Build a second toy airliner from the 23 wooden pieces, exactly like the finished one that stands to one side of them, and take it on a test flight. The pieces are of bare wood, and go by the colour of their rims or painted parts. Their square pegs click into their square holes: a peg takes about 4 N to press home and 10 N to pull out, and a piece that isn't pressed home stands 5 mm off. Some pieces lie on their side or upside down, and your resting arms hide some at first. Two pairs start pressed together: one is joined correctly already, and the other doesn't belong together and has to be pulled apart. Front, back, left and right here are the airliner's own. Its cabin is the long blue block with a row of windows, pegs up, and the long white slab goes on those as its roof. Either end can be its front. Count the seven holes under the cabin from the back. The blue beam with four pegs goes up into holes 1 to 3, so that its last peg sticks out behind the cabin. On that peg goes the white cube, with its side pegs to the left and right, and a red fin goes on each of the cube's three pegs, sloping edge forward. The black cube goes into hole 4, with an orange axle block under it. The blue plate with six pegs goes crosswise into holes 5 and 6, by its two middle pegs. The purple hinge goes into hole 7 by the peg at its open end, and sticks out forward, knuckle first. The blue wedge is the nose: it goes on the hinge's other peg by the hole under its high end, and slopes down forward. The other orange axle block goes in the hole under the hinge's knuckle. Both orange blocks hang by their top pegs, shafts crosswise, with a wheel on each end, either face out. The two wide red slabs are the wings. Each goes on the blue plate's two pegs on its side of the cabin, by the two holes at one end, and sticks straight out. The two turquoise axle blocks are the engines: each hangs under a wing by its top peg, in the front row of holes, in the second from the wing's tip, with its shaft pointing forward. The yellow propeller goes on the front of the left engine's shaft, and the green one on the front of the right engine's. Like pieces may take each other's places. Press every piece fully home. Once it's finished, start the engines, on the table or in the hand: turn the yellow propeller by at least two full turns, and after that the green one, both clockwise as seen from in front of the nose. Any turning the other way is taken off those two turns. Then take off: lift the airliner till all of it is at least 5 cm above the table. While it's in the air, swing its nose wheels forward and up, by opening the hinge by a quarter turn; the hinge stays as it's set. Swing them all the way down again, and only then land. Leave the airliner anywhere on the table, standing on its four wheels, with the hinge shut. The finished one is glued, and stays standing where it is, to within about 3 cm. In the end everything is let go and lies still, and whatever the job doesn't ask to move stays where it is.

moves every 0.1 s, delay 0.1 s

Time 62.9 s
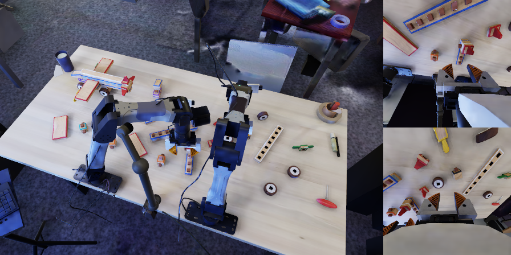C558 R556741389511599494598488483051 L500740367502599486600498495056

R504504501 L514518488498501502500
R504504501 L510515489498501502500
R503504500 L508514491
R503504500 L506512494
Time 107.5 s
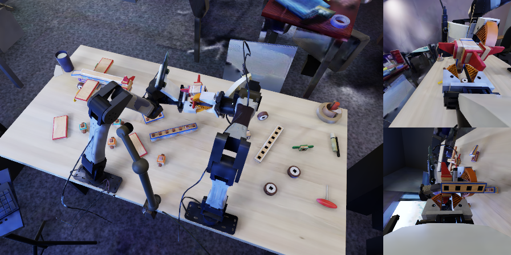C558 R509694399410523537531593518031 L524708412598488482484518403031

R501498502
R500498501
R500498501
R500498501
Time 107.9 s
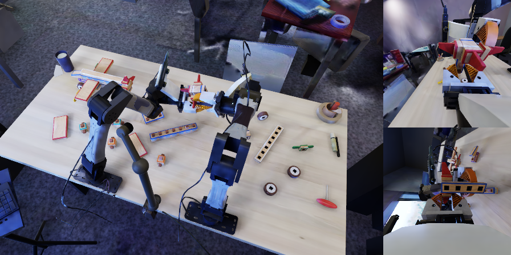C558 R509694400410523538531593519031 L524708412598488482485518403031

hold
hold
hold
hold
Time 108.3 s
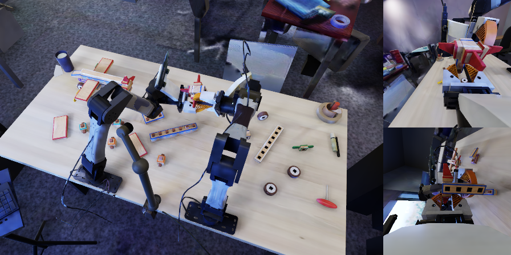C558 R510693400410523538532592521031 L524708412598488482484518403031

R500499502496500503490
R500498505493500504490
R501497508491500505490
R501497508492499505490
R502498508495499503490 L500501497501501501490
R502498507499498502490 L500501492502503501490
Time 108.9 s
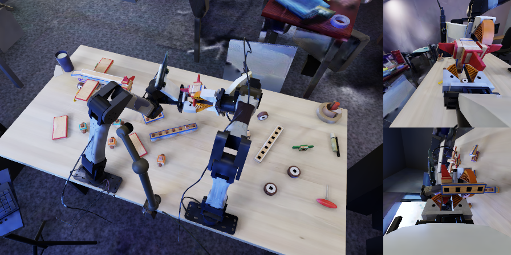C558 R510693401410523537530595514031 L524708412598488482485519403031

R502499507502498501490 L500501491502504501490
R503498507503499501490 L500501488503505500490
R503497507 L500500485504506500490
R503497508 L500500484504506500490
